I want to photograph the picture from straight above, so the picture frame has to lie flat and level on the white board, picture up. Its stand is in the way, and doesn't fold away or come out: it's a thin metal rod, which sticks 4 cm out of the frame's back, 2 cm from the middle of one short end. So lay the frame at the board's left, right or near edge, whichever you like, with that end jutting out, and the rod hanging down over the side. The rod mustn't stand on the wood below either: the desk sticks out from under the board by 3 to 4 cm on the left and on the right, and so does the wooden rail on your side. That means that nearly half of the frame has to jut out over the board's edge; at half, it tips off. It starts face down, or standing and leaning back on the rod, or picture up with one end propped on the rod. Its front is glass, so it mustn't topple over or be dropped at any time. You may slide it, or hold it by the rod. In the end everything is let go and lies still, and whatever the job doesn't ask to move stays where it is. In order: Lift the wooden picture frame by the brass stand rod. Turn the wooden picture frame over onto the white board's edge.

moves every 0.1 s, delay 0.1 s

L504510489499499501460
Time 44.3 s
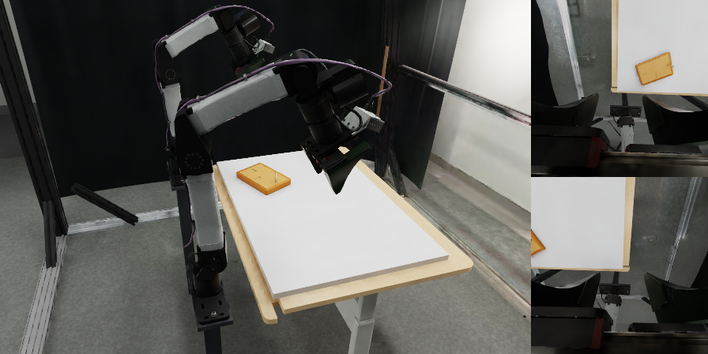C529 R536610442544588515531501405087 L486609610545588515529502404087

L507519478497498502460
L507519478497498502472
L508516477498496500500
L508515477500494499500
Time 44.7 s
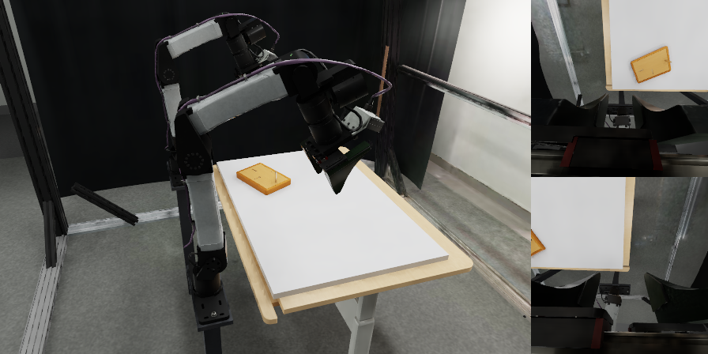C529 R536610442544588515531501405087 L488616604540591510527499404046

L509520471500494499500
L507513479500494499500
L508513481500493498500
L510515480501492498500
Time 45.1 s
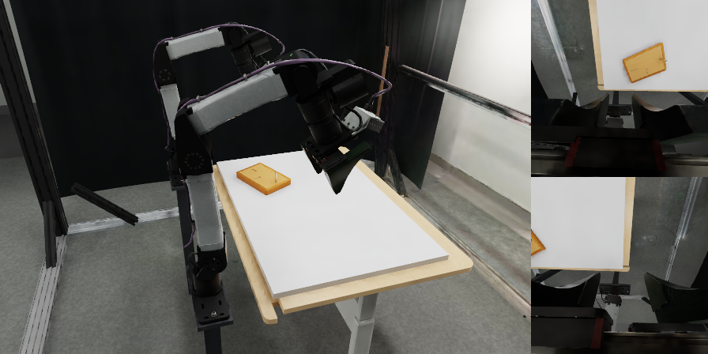C529 R536610442544588515531501405087 L490623595536593509529498404045

L510522472501493499500
L508515479501494499500
L510515481501492498500
L511517479501491498500
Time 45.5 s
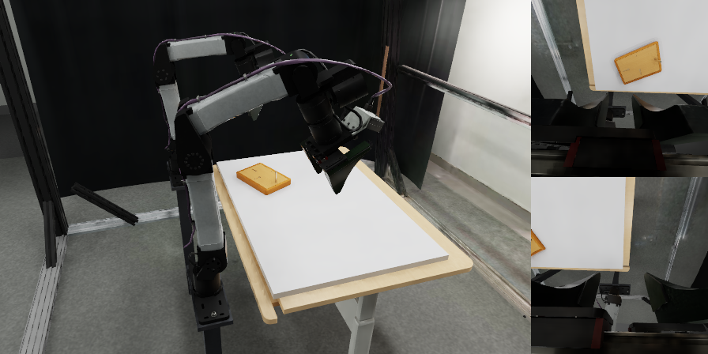C529 R536610442544588515531501405087 L493630587534594509531498405045

L512525472501492499500
L510519479501493499500
L512521481502492499500
L513524480502491499500
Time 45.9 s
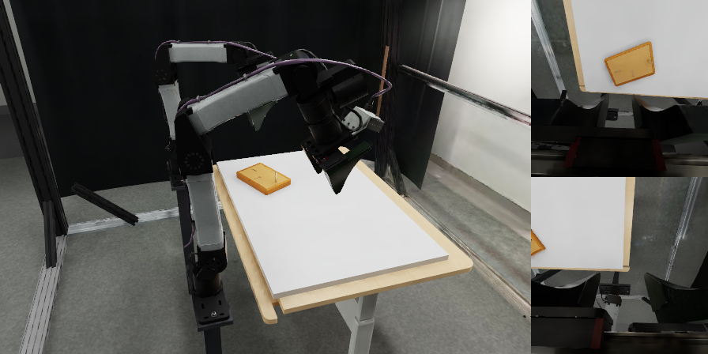C529 R536610442544588515531501405087 L495636578534594510535497406045

L513529473502491500500
L511523480502492500500
L512522480503491499500
L513523479503490498500
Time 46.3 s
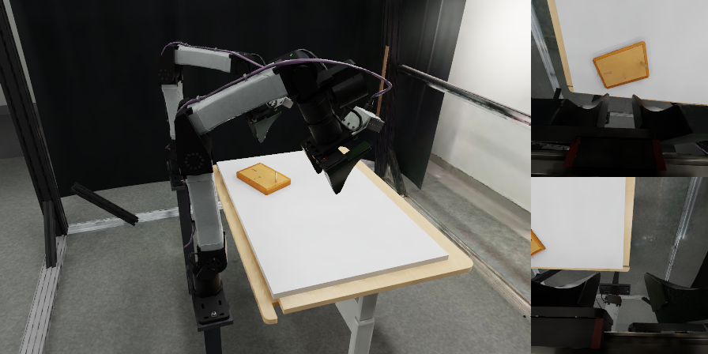C529 R536610442544588515531501405087 L498643570532594512539498408045

L512528475503491499500
L510524481503491499500
L509520485503491498500
L509516488503491497500
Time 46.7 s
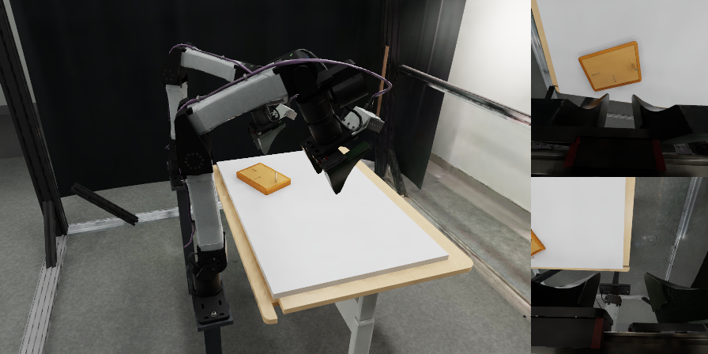C529 R536610442544588515531501405087 L501651562531594514543499410045

L507516488503493498500
L505516490503494499500
L504514493504494499500
L503512495504495499500
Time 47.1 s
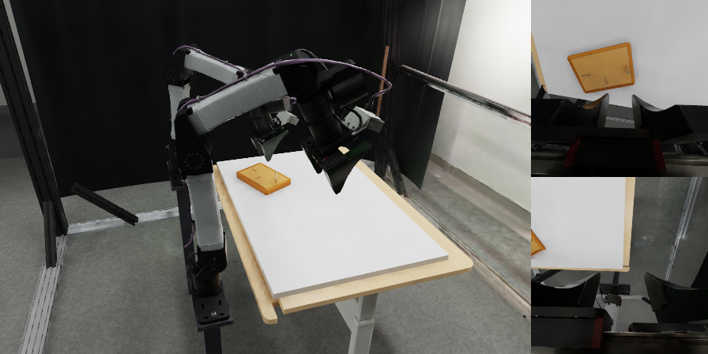C529 R536610442544588515531501405087 L503654557533593516548498412045

L502510496504495499500
L502510497503496500500
L501510497504496500500
L501511497504497500500
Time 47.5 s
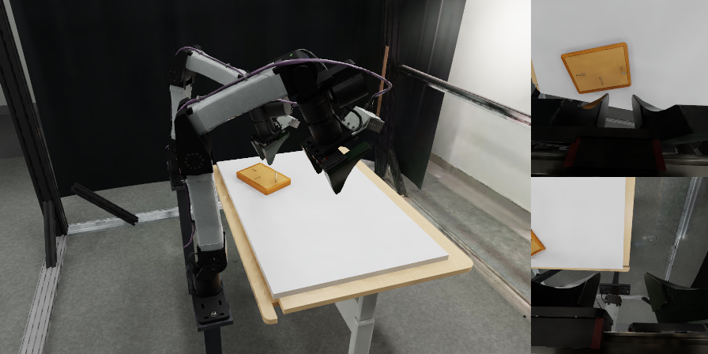C529 R536610442544588515531501405087 L504656554533593517550498414045

L500509499504497500500
L500506501503498500500
L499505504503498500500
L499505504504498501500
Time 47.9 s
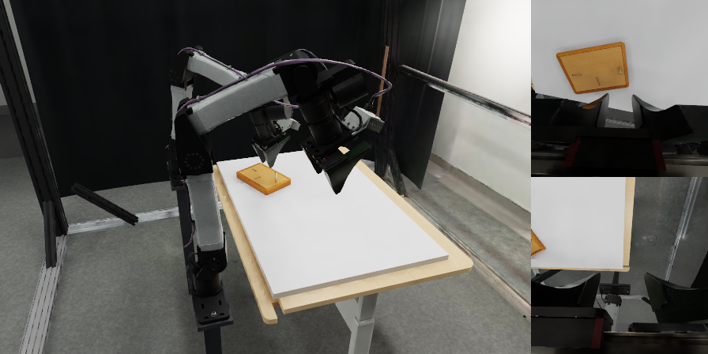C529 R536610442544588515531501405087 L505658553534593518551498414045

L498505504504498501500
L498505504504498501500
L498504503503499501500
L497503503
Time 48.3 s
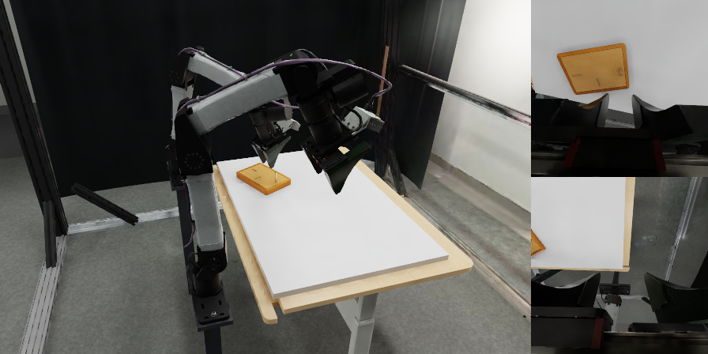C529 R536610442544588515531501405087 L505658553534592520552499415045

L497502502
L497502501
L498501501
L498501501
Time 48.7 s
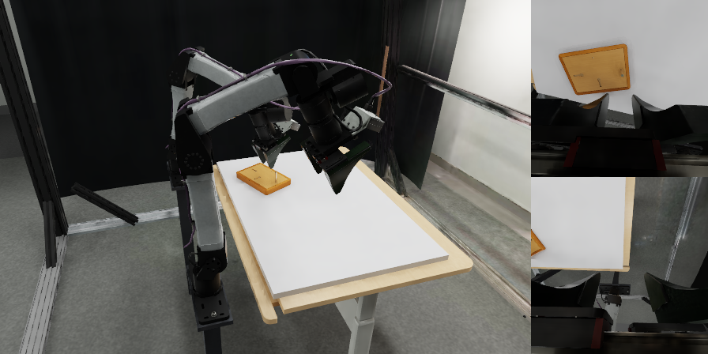C529 R536610442544588515531501405087 L505659554533592521553500415045

hold
L504511503
L510521505
L510520505
L514519504
L516514505499501497500
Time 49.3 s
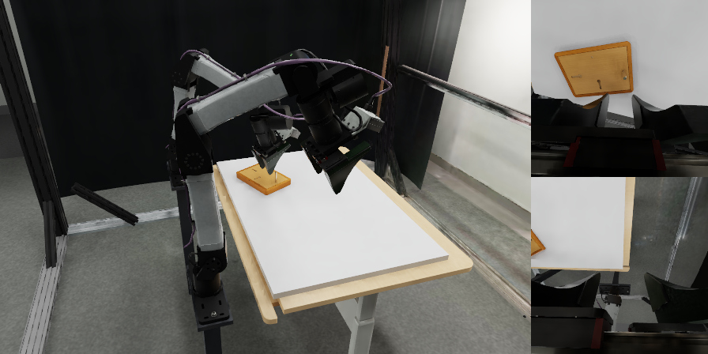C529 R536610442544588515531501405087 L504665554530593523553504415045

L517515506499502497500
L514511505499502498500
L513509504499502498500
L512507503498502497500
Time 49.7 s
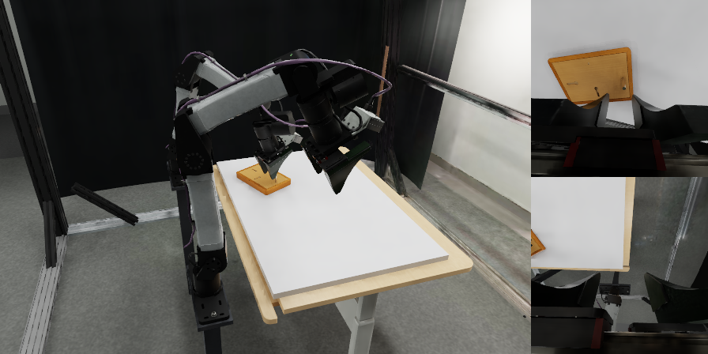C529 R536610442544588515531501405087 L507670555530593523553504415045

L511508504498502498500
L510508505
L510508504
L510508503498502498500
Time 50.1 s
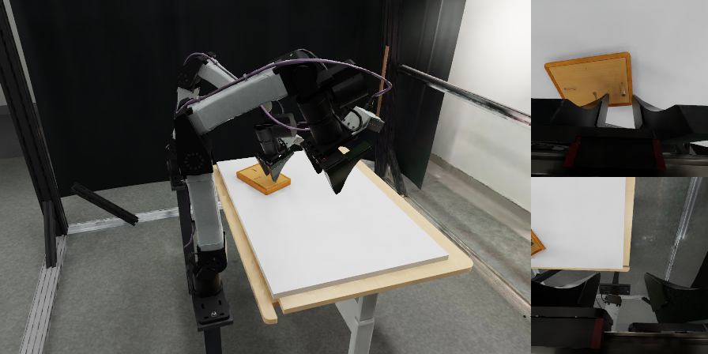C529 R536610442544588515531501405087 L508672556531592523553503415045

L509507502498502498500
L508505502
L508502501
L507500501
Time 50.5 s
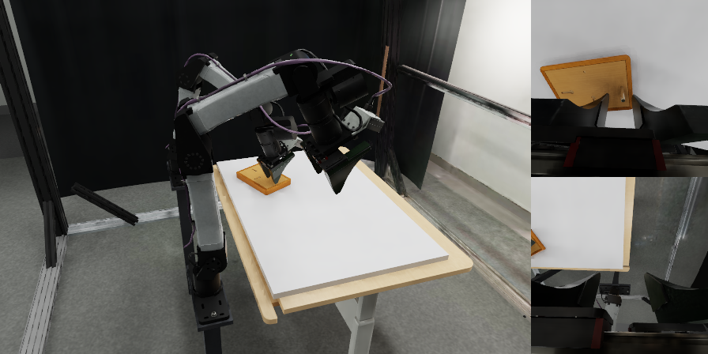C529 R536610442544588515531501405087 L509675557532592523553503415045

L506500501
L505500502
L505500502
L504500501
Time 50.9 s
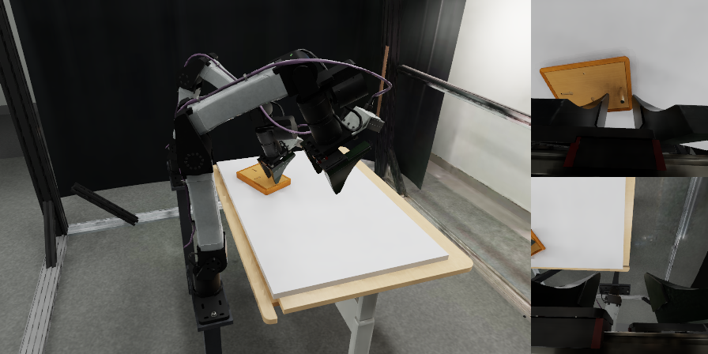C529 R536610442544588515531501405087 L510675557532592523553502415045

L502500499
L501500498
L500500498
hold
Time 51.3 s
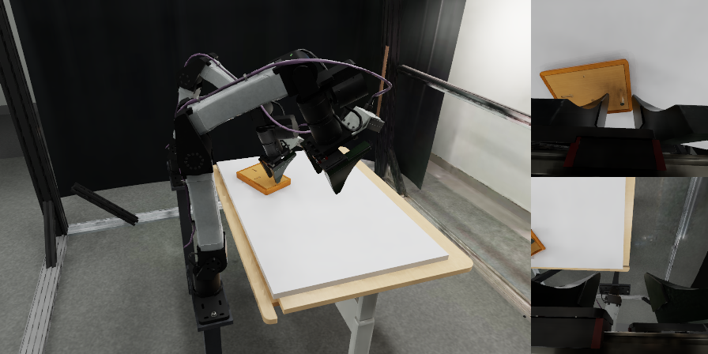C529 R536610442544588515531501405087 L511675557533592521552501414045

hold
hold
hold
L500500500500499500460
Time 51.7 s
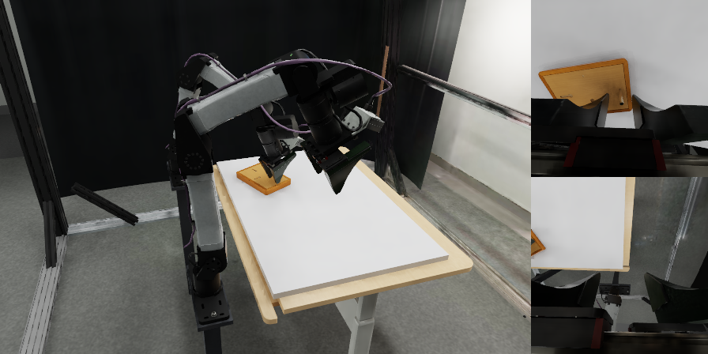C529 R536610442544588515531501405087 L511675557533592521551501414045

L500500500500499500460
L500500500500499500474
L500500500500499500495
hold
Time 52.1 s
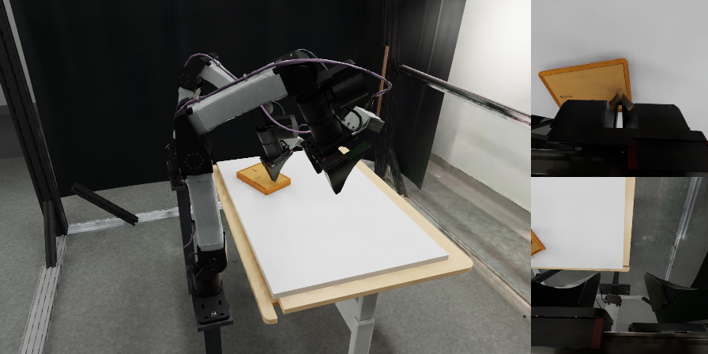C529 R536610442544588515531501405087 L511675557533592521551501414006

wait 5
R500502507501495498460 L500487501
R499505513502490496460 L500475500
R498507522503483493473 L501460500500501500496
R497504530505477489500 L502448500500503499496
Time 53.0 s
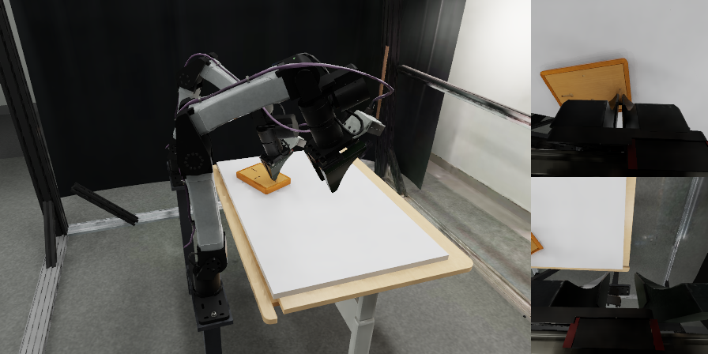C529 R536613442543589516533501406048 L511673557532592521551501414006

R497499535507473485500 L501446500500510499496
R499497536507472483500 L497447502500517499496
R500498537508471483500 L494450503500524499496
R501499538508471483500 L495451503500527498496
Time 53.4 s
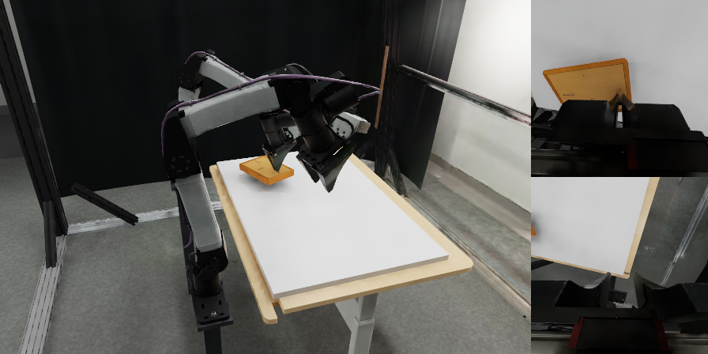C529 R534617450545585528553500415045 L512664556533593518545501411006

R501499538508471482500 L497452501500529497496
R501498539508471481500 L499454500500530497496
R501496539508471480500 L499456499500531496496
R501495539508471480500 L498456500500531496496
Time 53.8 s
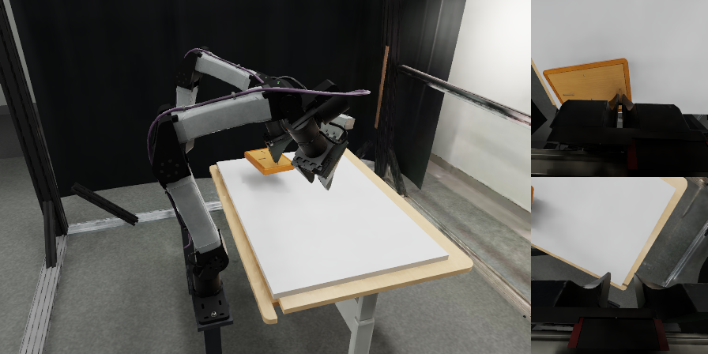C529 R534621459545578544572497431045 L512656556534594509523501403006

R500494539509471480500 L498457500500531495496
R500494539509471479500 L498457499500531495496
R499494539509472479500 L498459499499531494496
R498494539509472478500 L498460499499531494496
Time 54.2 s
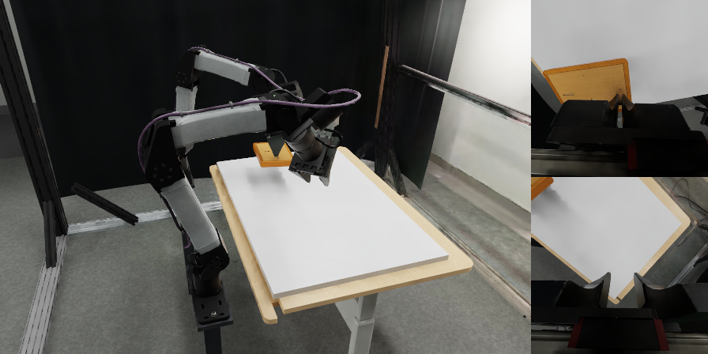C529 R533625469542570558586490450045 L512651556534594500497501400006

R498493540510472478500 L498462499499531494496
R498492539510472477500 L499462498499532493496
R498491539511472477500 L499464498498532493496
R497490539511472476500 L499467498498532494496
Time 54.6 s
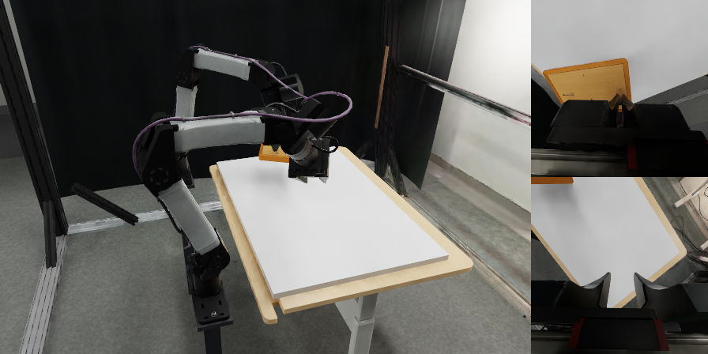C529 R533629478536561570593479470045 L512647556532594491472501404006

R496489539511473476500 L499469498498531494496
R495489540512473475500 L499471497498532494496
R495489539512473475500 L499477496498524494496
R495490539512473475500 L499481497498517495496
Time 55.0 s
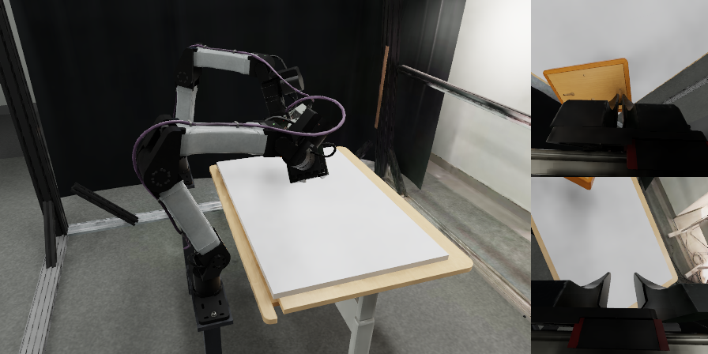C529 R532633487528551581593466489045 L512642556530594482448500414006

R496490539512474475500 L499484497499510496496
R496493539512474476500 L500484497499507496496
R495497538512474476500 L501484497498505495496
R494496538512475476500 L502484497498505495496
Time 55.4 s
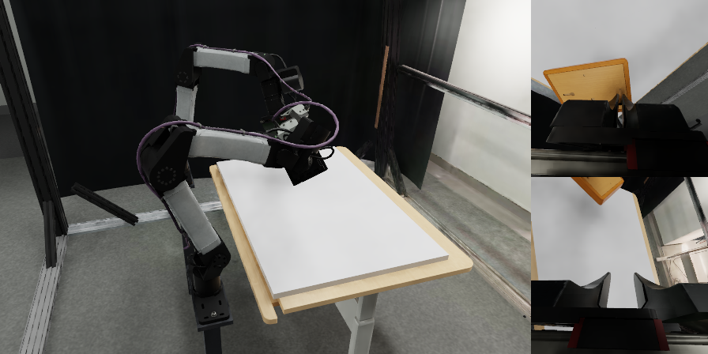C529 R532635497518540590586449505045 L511641556528594480442499419006

R493495538513475475500 L502486497498504495496
R492494537514475475500 L502488498499502496496
R492495536514475475500 L500491500499501497496
R491495535514475475500 L499493500
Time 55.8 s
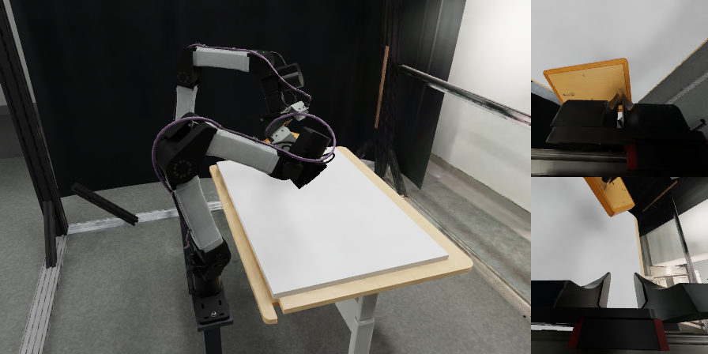C529 R531638506506530595573434517045 L512639555529593477439500421006

R490495535515476475500 L499494500
R489495534515476475500 L499495501
R488496534515476475500 L499497501
R488496533515477475500
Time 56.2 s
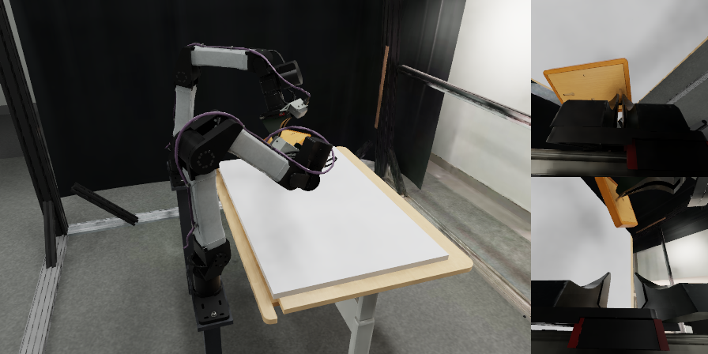C529 R531641516492521597555420522045 L512638555530592477438500421006

R489495533516477475500
R490492533517477474500
R491488532518478475500
R492484528518480476500
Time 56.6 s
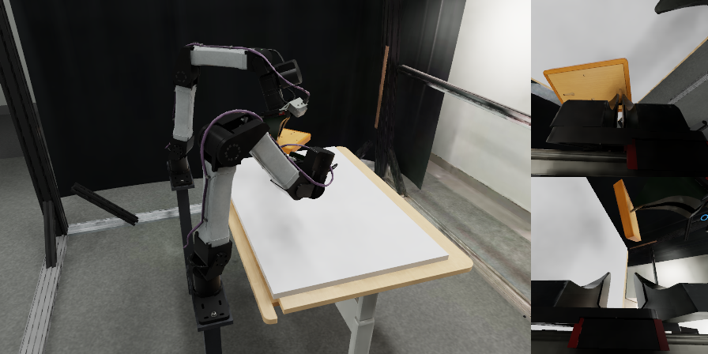C529 R529647525477515596537410523045 L512637555531592477438501421006

R491484523516483479500
R492484516512487484500
R492486514510488486500
R493489513509489488500
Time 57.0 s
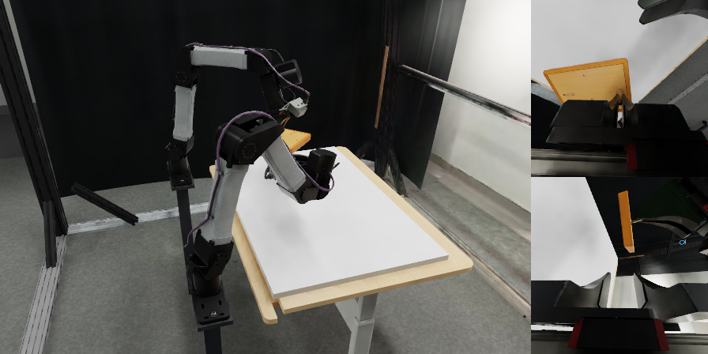C529 R529646531468509594520403516045 L512637555531592477438501421006

R493494514508489489500
R492497513507490491500
R492496513507490491500
R493495512508490491500
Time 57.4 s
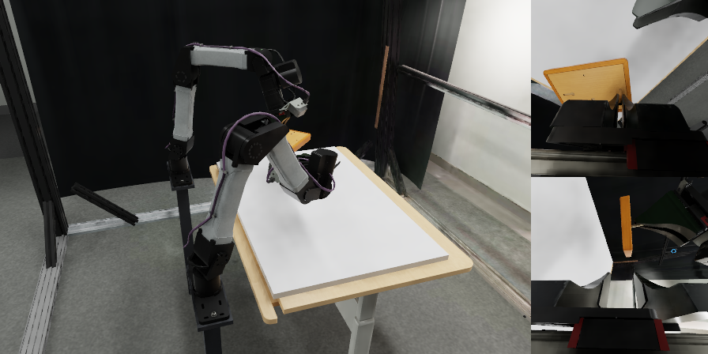C529 R528646534463507593512401512045 L512637555531592477438501421006

R494494510507491492500
R494495507505493494500
R494493505504494495500
R494493505503494496500
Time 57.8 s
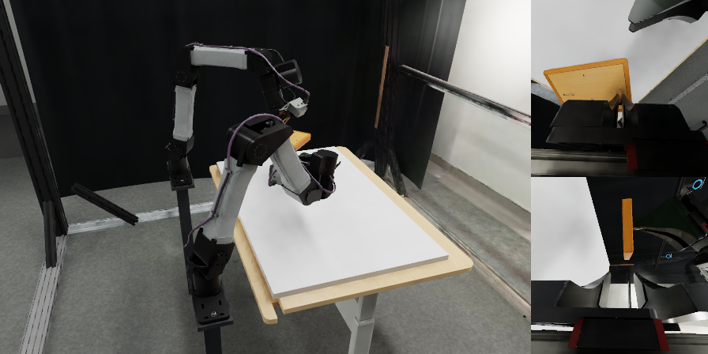C529 R528647535460505591507401509045 L512637555531592477438501421006

R495494504503495497500
R495495504502495497500
R495498503501496499500
R496500502
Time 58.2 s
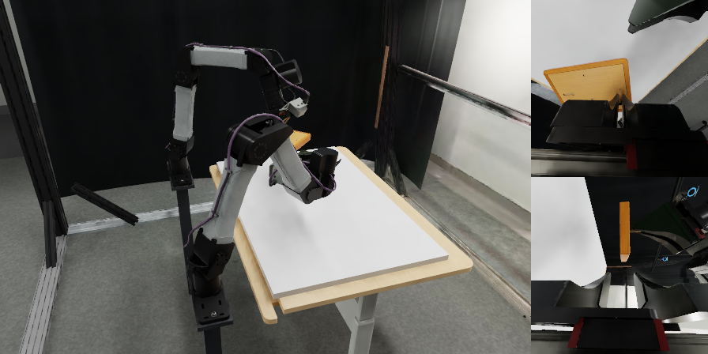C529 R527644536457504590503400506045 L512637555531592477438501421006

R498503501
R499504500
R501502500
hold
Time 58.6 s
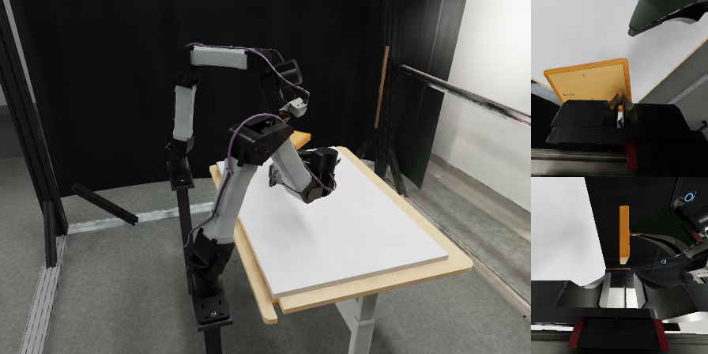C529 R526645537455504589503400506045 L512637555531592477438501421006

hold
hold
hold
hold
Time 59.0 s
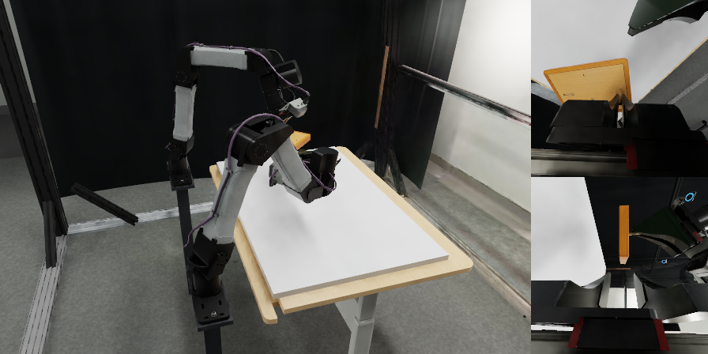C529 R526645537455504589504400506045 L512638555531592477438500421006

hold
hold
hold
R497497506499499499500
R493494513497499499500
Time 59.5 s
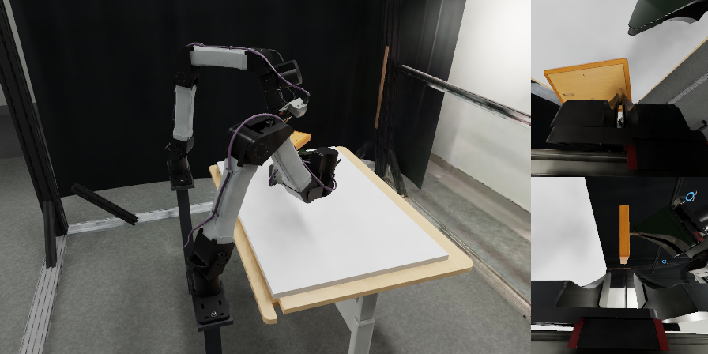C529 R526645537455504589504400507045 L512638555531592477438500421006

R489494520497499499500
R487496523
R490497521
R495498519500504499500
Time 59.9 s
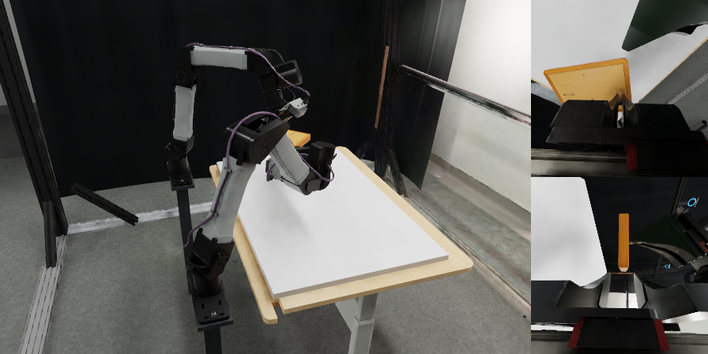C529 R522644543451506587504400509045 L512638555531592477438500421006

R499499516500504499500
R503500512500504499500
R504498511500504499500
R503498510500504499500
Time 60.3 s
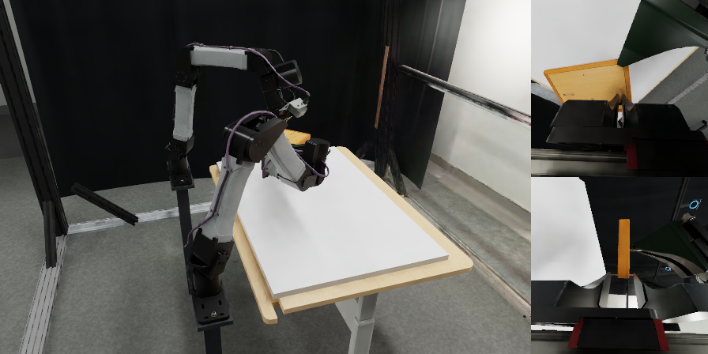C529 R519644547450507587503401510045 L512638555531592477438500421006

R502499510500504500500
R500501511500504500500
R501501511500504500500
R502499510501504500500
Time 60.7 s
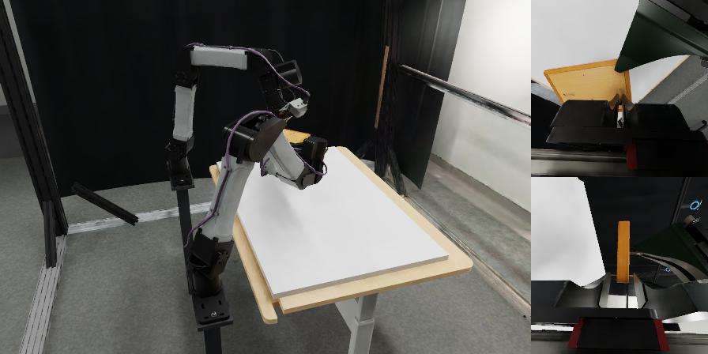C529 R518645549450508586503401510045 L512638555531592477438500421006

R504496508501504499500
R505496505502504499500
R506495504502504499500
R505495503502504499500
